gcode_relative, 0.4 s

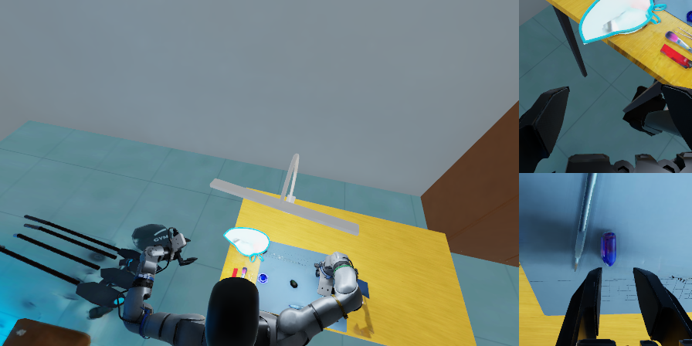R 218 -311 53, 2 1 -100, 26 97 1, 28. L 293 228 133, 38 -67 -64, -86 -50 2, 82. Camera -56 -37 1079, 62 -1 -78, 1 -100 2

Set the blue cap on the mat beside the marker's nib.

T1 G91 G1 X0.2 Y0.2 Z0.0 A-0.3 B-0.3 C0.0 S27.9
